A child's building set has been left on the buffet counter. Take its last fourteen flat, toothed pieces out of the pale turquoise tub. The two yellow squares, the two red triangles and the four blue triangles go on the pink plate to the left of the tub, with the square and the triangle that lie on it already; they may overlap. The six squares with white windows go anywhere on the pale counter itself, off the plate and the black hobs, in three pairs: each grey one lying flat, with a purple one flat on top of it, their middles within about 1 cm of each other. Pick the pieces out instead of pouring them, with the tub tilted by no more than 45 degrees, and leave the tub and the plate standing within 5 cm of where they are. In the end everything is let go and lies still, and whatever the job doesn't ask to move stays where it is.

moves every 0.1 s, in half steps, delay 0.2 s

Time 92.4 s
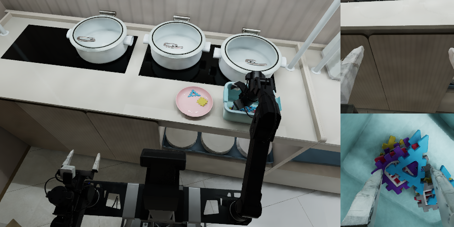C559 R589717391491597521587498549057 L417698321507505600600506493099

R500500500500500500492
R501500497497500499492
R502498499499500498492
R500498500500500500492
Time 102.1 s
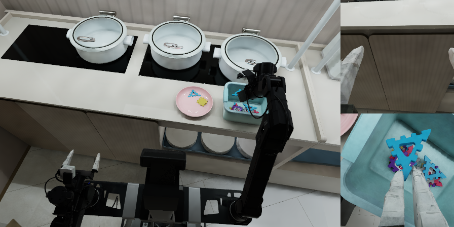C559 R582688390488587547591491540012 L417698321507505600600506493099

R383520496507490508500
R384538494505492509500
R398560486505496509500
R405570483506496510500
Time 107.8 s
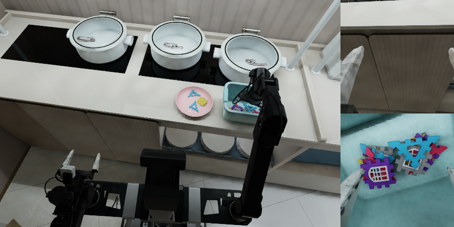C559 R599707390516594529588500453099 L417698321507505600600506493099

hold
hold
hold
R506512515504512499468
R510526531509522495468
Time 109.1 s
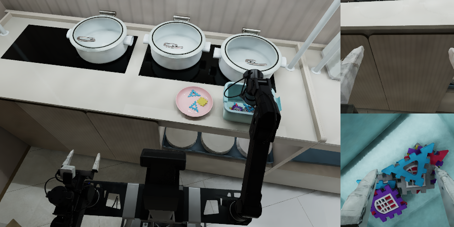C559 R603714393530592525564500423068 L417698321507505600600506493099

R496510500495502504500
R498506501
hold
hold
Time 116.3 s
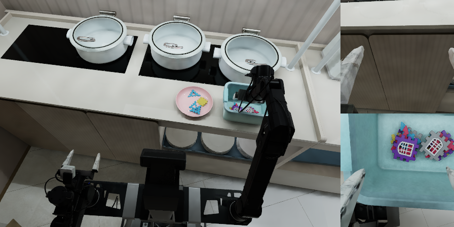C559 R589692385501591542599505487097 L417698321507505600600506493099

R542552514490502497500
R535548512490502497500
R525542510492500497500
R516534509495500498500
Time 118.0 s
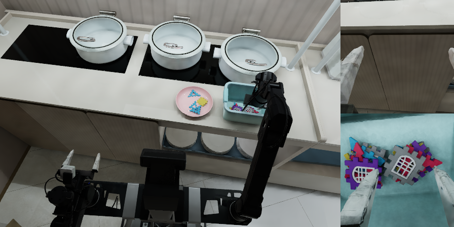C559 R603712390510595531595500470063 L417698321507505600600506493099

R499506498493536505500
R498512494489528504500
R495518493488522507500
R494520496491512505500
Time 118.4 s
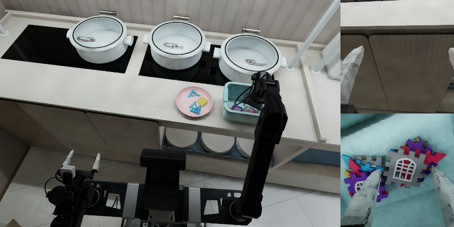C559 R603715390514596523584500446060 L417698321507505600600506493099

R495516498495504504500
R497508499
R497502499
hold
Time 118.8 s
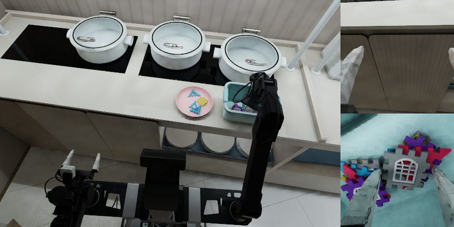C559 R603718389513598516580500440060 L417698321507505600600506493099

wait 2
R500500500498500501500
R502500499496500501500
R503500501498500501495
R503500501500500500495
R500498500500500500492
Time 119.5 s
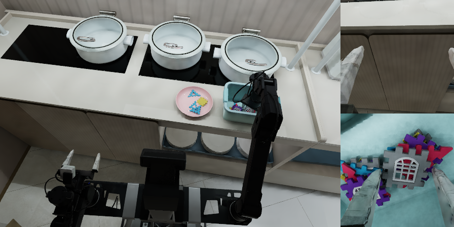C559 R603719388512598514580499440059 L417698321507505600600506493099

R500498500500500500492
R500498500500498500492
R500500500500498500492
R500500500500500500492
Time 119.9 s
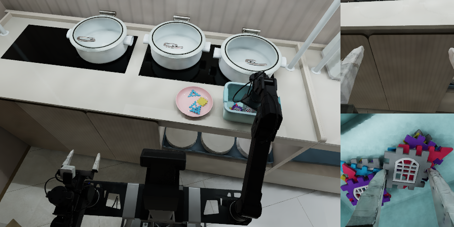C559 R603719389512598514580499440049 L417698321507505600600506493099

R500498500500500500492
R500498500500500500495
R500500500500500500495
R500500500500500500506
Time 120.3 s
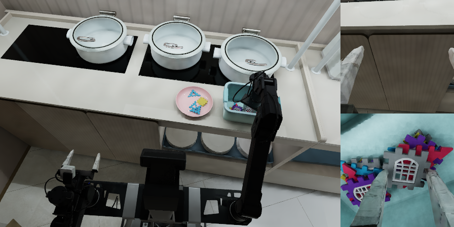C559 R603719388512598514580499440045 L417698321507505600600506493099

hold
R505476509511498496504
R508452516520496490500
R513420512527492492500
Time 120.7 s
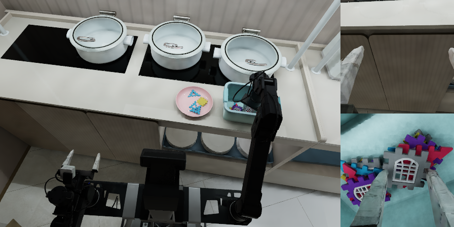C559 R603718389512598515580500440045 L417698321507505600600506493099

R514402508528486495500
R529396487525494499500
R544398470521502498500
R566410461519504495500
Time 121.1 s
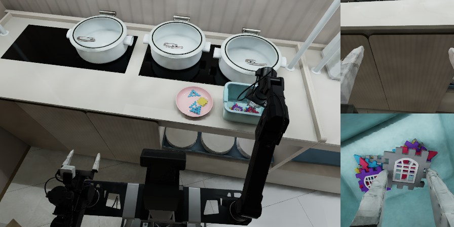C559 R605704390514594531584505446045 L417698321507505600600506493099

R581424460517506493500
R598452460510506492500
R607474467506504489500
R611500472503506490500
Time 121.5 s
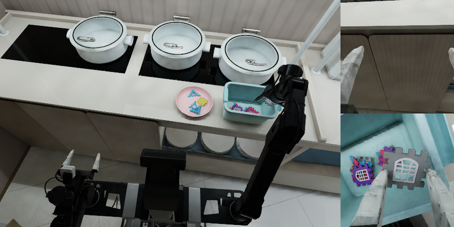C559 R618688384518589542583509446045 L417698321507505600600506493099

R609518477502506493500
R599548485495504498500
R589574491489504500500
R569590501486504503500
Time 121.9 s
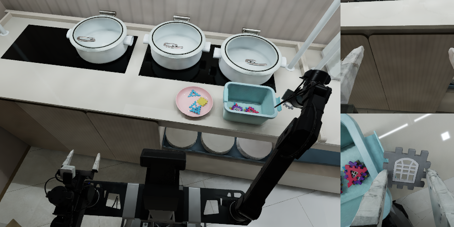C559 R639688379524587544583505444045 L417698321507505600600506493099

R552590506487502505500
R533586508487500505500
R523580510488500502500
R517566511490500502500
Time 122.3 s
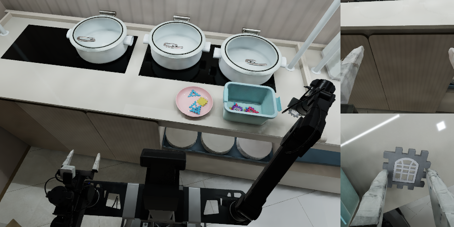C559 R651705378522591535582502442045 L417698321507505600600506493099

R512560508493500503500
R507552506493500503500
R506544504493500503500
R503532503
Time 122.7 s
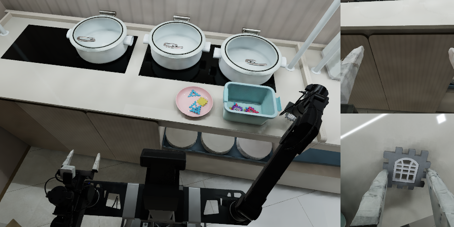C559 R654718381520593530582500442045 L417698321507505600600506493099

R503524503
R500510500498500501514
R500502500497500499512
R503498501499500498507
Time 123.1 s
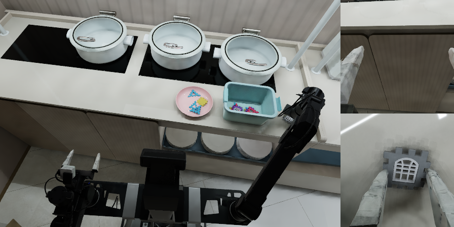C559 R655724381519594527582500442047 L417698321507505600600506493099

hold
hold
hold
R497474497503500497500
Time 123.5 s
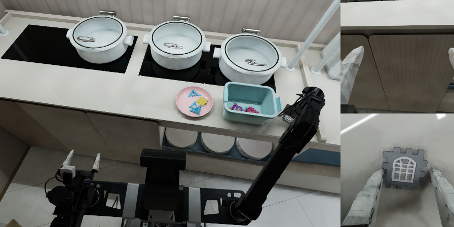C559 R655724381520594527582499442056 L417698321507505600600506493099

R496448495507498495500
R493424492510496492500
R489418489512496491500
R482418488510494492500
R480424486508494493500
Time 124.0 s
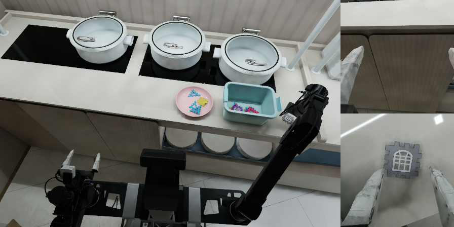C559 R654715380523593530582499443056 L417698321507505600600506493099

R470424488509492495500
R460420490509490495500
R447422495509490495500
R437430499507488497500
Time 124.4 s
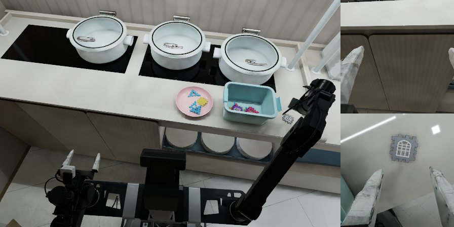C559 R650700377525590536585498447056 L417698321507505600600506493099

R413444504506484500514
R397452510504484500514
R382474516501482502518
R381492519497480503512
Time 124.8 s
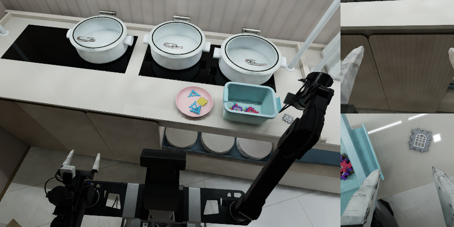C559 R637688378523588542589498455065 L417698321507505600600506493099

R385514519496482506517
R392526521494484507512
R405540520491484505514
R418546521491486504509
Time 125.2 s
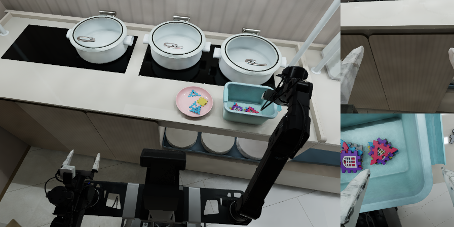C559 R614687382515589543594501466088 L417698321507505600600506493099

R434552517488490502505
R444556515488492502500
R452552510486494503500
R457546506486494501500
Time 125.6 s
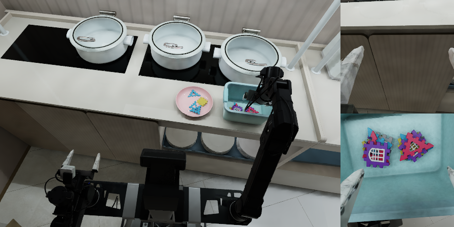C559 R599696385509592539597501474099 L417698321507505600600506493099

R470540505487496501500
R478534504489498500500
R490524502492500501500
R494518500
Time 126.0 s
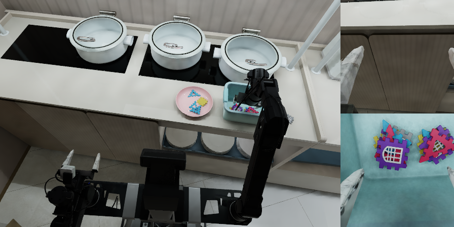C559 R592705387507595531597500477099 L417698321507505600600506493099

R498508501
R499504498
hold
hold
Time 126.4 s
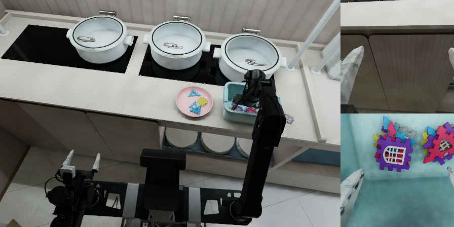C559 R591708387507596527597499477099 L417698321507505600600506493099

hold
hold
R505510513507500502460
R511524528517496504460
R502532521510498505475
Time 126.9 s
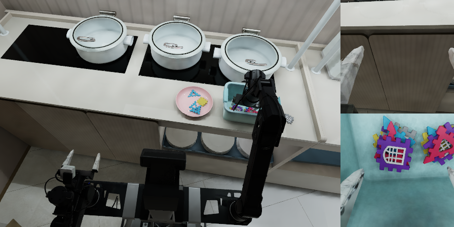C559 R591708387507596529597500477092 L417698321507505600600506493099

R495532508501502502494
R483526500492502501500
R477526492486502501500
R483526489485500499500
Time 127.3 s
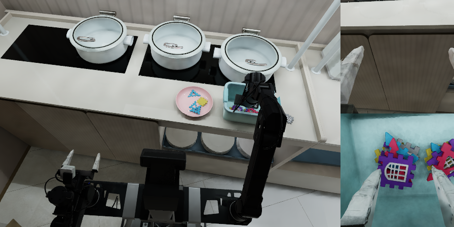C559 R591713391504594534597504478061 L417698321507505600600506493099

R490520491487500501500
R495516493490500502500
R497514497492500501500
R497508499
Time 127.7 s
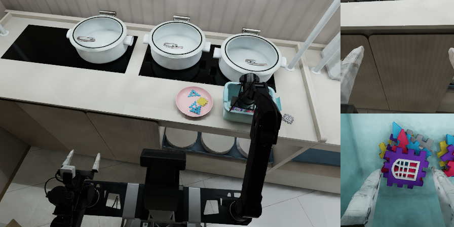C559 R588717389504597525597502477061 L417698321507505600600506493099

hold
hold
hold
hold
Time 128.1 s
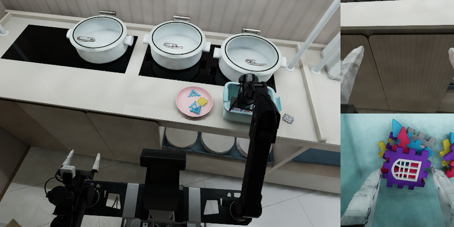C559 R588718389504597523597502477061 L417698321507505600600506493099

R500502500496498501500
R500504500496498501495
R501504502498500501495
R500500500498500501492
R500500500500500500492
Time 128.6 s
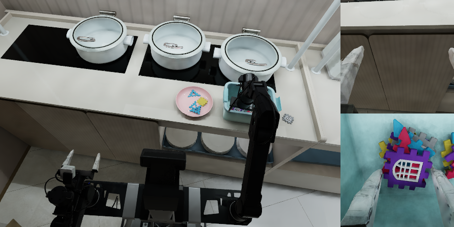C559 R587719389503598522597502477057 L417698321507505600600506493099

R500500500500500500492
R502500499498500501492
R500500500498500501492
R500500500500500500492
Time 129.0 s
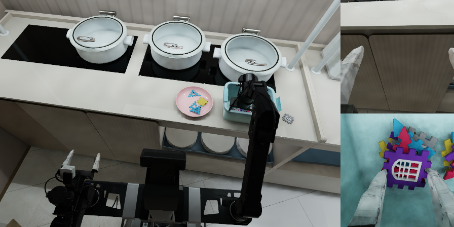C559 R587719389503598521597502477046 L417698321507505600600506493099

R500500500500500500495
R500500500500500500495
R500500500500500500506
hold
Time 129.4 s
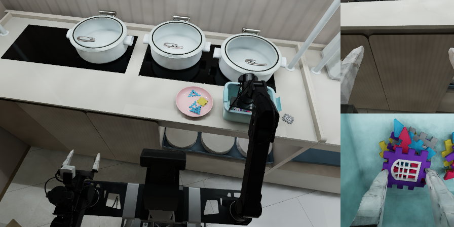C559 R587719389503598521597502477045 L417698321507505600600506493099

R506474500504500499504
R511448502508500499500
R534420500518500497500
R557408497526500496500
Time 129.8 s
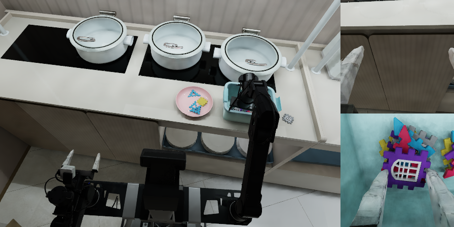C559 R587717389503598521597502477045 L417698321507505600600506493099

R576406485527502492500
R584414478523502489500
R592428473516504487500
R601436472512504487500
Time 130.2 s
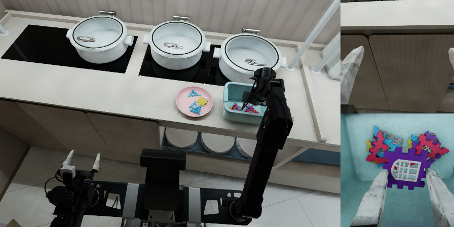C559 R599700387507593536598501478045 L417698321507505600600506493099

R609450470508504486500
R612460469506506487500
R616478472504506488500
R618494473501506487500
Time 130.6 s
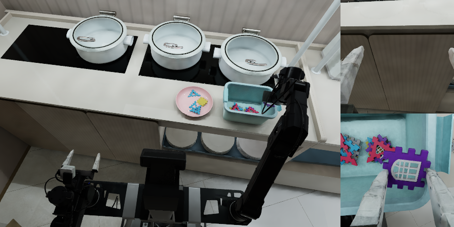C559 R618689382516589542597493477045 L417698321507505600600506493099

R610530481496506491500
R604554487494506496500
R582578500493504503500
R563596508490506508500
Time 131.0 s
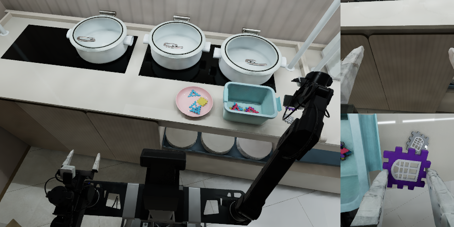C559 R640689377524587542596486475045 L417698321507505600600506493099

R541594512492502512500
R529590514492500514500
R522576513494500511500
R521568511495500508500
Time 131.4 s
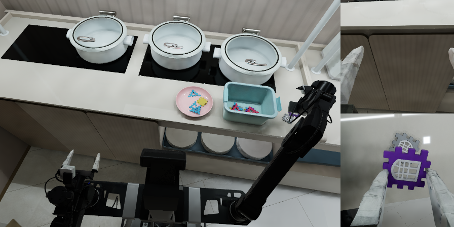C559 R651706378520591537596490474045 L417698321507505600600506493099

R514554509497500508500
R510544509
R507532506497500503500
R503526501
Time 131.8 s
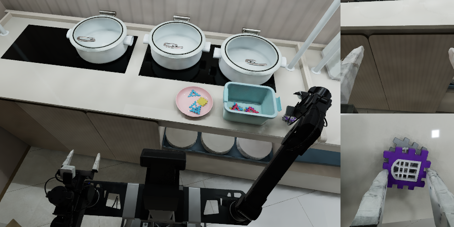C559 R654718380514593534596495474045 L417698321507505600600506493099

R503514501498500501514
R500506500498500501512
R500502500500500500507
hold
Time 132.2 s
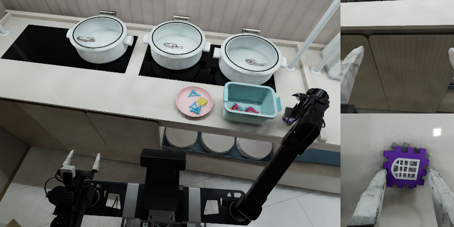C559 R655722381513594532596496474052 L417698321507505600600506493099

hold
hold
hold
R499470496504502499500
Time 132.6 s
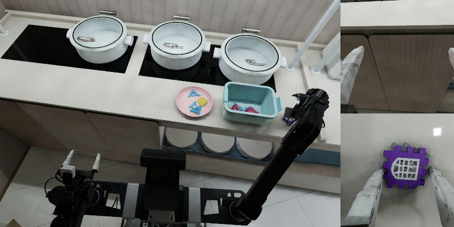C559 R655723381512594532596496474056 L417698321507505600600506493099

R495444493510504498500
R491422488512506498500
R487416484512510498500
R479420485511512500500
R473420485511510500500
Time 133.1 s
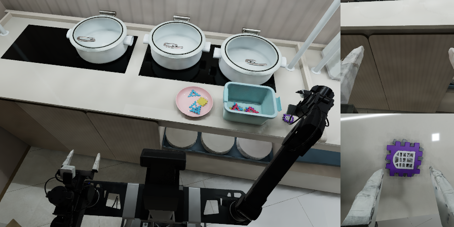C559 R654712380515591538596496471056 L417698321507505600600506493099

R463424489511510502500
R455424496511510502500
R432432501509508501508
R415440507507506502508
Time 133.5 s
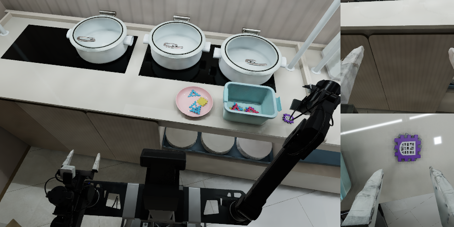C559 R648697377518589543593500462056 L417698321507505600600506493099

R393458512503502501516
R383478513498504501513
R378500518494502502519
R381512521493500503513
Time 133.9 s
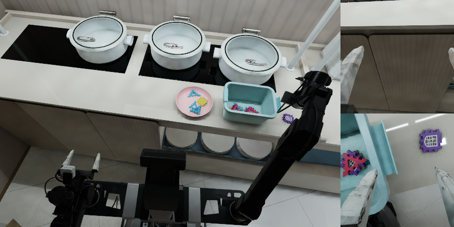C559 R632686378520587545590502456072 L417698321507505600600506493099

R397528523491500505518
R408540523491500505513
R437558520489502504507
R459572520487500505500
